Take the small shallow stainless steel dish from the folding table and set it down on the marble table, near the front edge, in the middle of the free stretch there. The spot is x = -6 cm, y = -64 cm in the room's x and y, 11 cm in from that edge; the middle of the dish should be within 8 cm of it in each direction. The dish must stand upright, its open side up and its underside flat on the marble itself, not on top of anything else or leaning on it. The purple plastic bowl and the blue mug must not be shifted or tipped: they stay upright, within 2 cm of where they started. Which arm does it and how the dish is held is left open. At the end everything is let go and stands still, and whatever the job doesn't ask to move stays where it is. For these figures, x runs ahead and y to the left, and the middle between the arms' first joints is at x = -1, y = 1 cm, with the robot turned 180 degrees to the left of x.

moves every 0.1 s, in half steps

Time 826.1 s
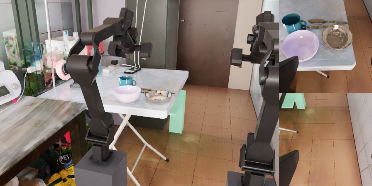C520 R611567497521563574596502471087 L494563530527562574595498467087

L514516507500506508460
L528534514500512516460
L547558526500520527463
L557574534501524533485
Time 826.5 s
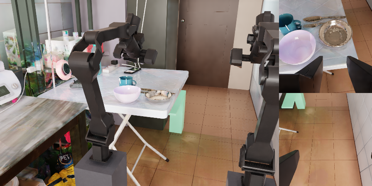C520 R611567497521563574596502471086 L501571534526565571590510458031

L566588540502528538505
L569594544501530543500
L570598548502530545500
L569596550501532543500
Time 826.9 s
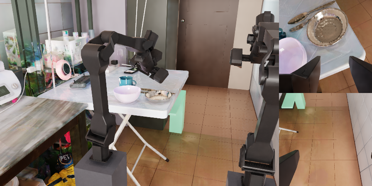C520 R611567497521563574596502471086 L515590543521571567573534440034

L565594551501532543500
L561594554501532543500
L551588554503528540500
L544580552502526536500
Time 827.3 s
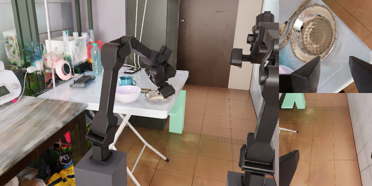C520 R611567497521563574596502471086 L526609553515576563545552427034

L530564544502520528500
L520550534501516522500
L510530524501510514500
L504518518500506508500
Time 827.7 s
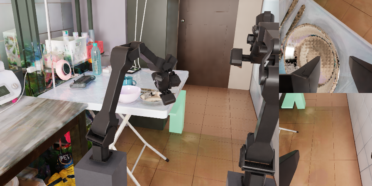C520 R611567497521563574596502471086 L529618559511577562530557424034

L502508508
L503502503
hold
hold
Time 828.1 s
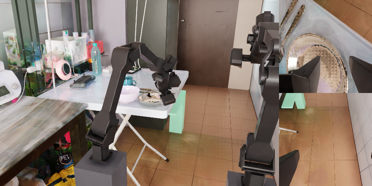C520 R611567497521563574596502471086 L530619560511578562530557424034

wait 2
L489496486
L475492473
L466490458
L461490453
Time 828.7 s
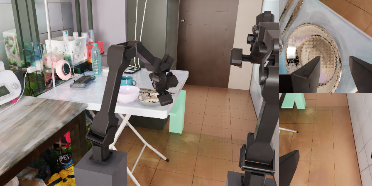C520 R611567497521563574596502471086 L525617554511578562530557424034

L466512475
L476534501
L490540519
L499540525
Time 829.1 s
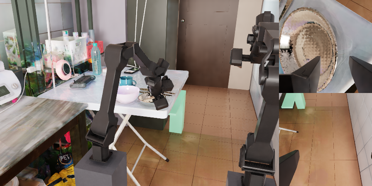C520 R611567497521563574596502471086 L521623554511578562530557424034

L504528526
L503524522
L502518516500502500486
L503512512500502500486
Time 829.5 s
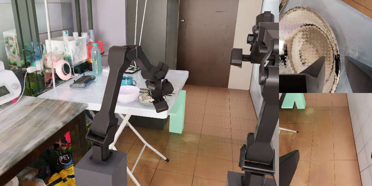C520 R611567497521563574596502471086 L521628558511578562530557424023

L501504506502502500477
L500500500500500500483
L500500500500500500491
L500500500500500500495
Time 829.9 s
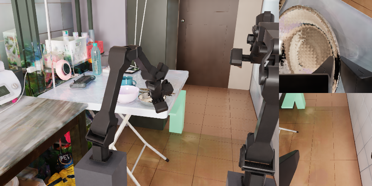C520 R611567497521563574596502471086 L521628558511578562529557423005

L500498500500500500495
L500500500500500500495
hold
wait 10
L512486491
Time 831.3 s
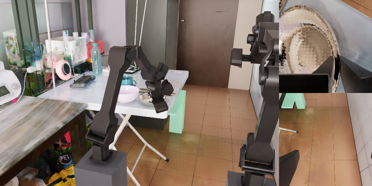C520 R611567497521563574596502471086 L522628558511578562529557423005

L523474483
L523438476
L515406476
L503400479
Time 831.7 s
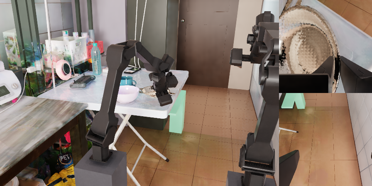C520 R611567497521563574596502471086 L526615554511578562529557423005

L494408483
L493448489
L497482497
hold
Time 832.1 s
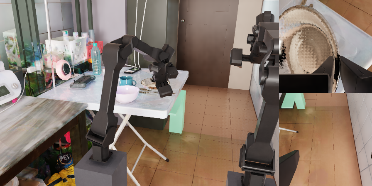C520 R611567497521563574596502471086 L525606552511578562529557423005

hold
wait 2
L476492493500492500495
L452484486500486500495
L417478478500478500495
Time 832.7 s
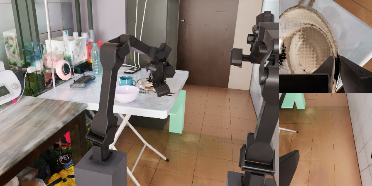C520 R611567497521563574596502471086 L519604550507578563534557425005

L396478468500474500495
L378482458500470500495
L368486452502468500495
L367492448500468500495
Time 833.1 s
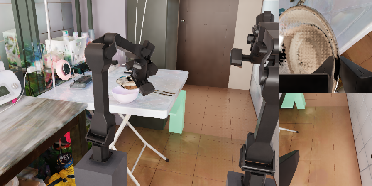C520 R611567497521563574596502471086 L494600542494577563548558434005

L367496448500466500495
L371500445500468500495
L368506444500466500495
L370508441500466500495
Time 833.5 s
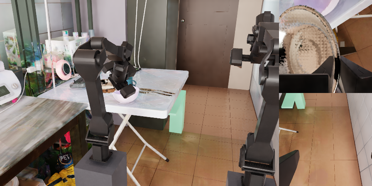C520 R611567497521563574596502471086 L468600531479577560563558447005

L370512441500468500495
L372514441500468500495
L372518441500468500495
L373522438500468500495
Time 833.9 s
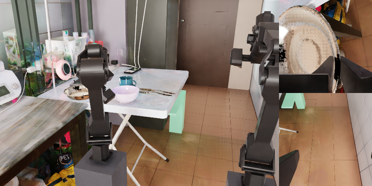C520 R611567497521563574596502471086 L442603519466577554573557463005

L375524438500468502495
L379530437500468502495
L379534437502468500495
L381540435500468500495
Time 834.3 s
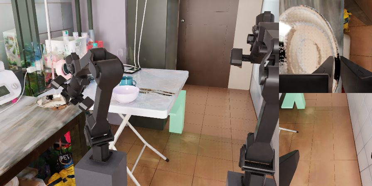C520 R611567497521563574596502471086 L418610507455577546580558481005

L385546434500468500495
L398552439500472500495
L411552442500474500495
L432550452500478500495
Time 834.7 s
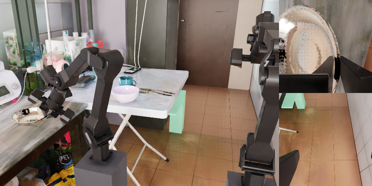C520 R611567497521563574596502471086 L399620495447577536582557497005

L444548459500480500495
L462542470500488498495
L474534475
L484522485
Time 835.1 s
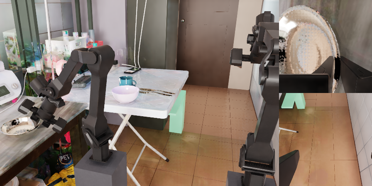C520 R611567497521563574596502471086 L391627489445577532582557503005

L490516490
L495508497
L500504498
hold
